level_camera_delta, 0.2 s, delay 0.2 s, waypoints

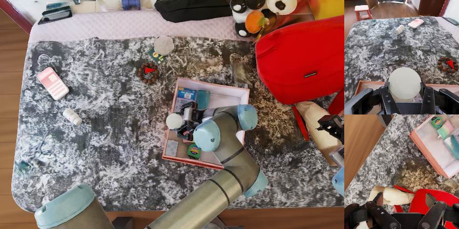R 461 699 77, 11 99 9, -62 0 78, 88. L 12 902 167, -65 76 10, 15 -1 99, 57. Camera 1097, 0 98 21, 100 0 0

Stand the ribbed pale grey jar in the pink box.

R501500499500500500499 L517507491501504508460
